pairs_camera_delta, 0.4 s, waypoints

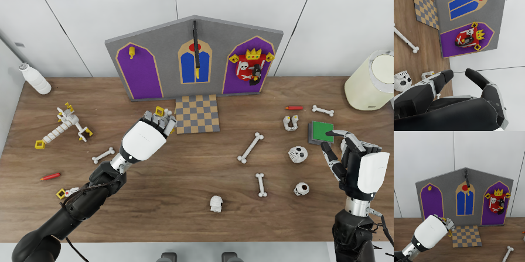R 320 19 649, -41 -61 68, 10 -77 -63, 18, tips -8 136 177, -5 175 171, -12 129 110, -34 125 105, -51 127 109. L -92 -31 758, 28 -46 85, 83 -33 -45, 26, tips 53 132 170, 48 180 163, 41 131 105, 62 128 97, 78 128 96. Camera 849, 0 -41 -91

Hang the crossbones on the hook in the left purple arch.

R: position x=+0 y=-1 z=+1 rotation rx=+0.1 ry=+0.0 rz=+0.0 grip=+7 thumb thumb_x=+0 thumb_y=+0 thumb_z=+0 index index_x=+0 index_y=+0 index_z=+0 middle middle_x=+0 middle_y=+0 middle_z=+0 | L: position x=-29 y=-35 z=-4 rotation rx=+10.2 ry=-14.7 rz=+0.1 grip=-26 thumb thumb_x=+0 thumb_y=-1 thumb_z=+0 index index_x=+0 index_y=+0 index_z=+0
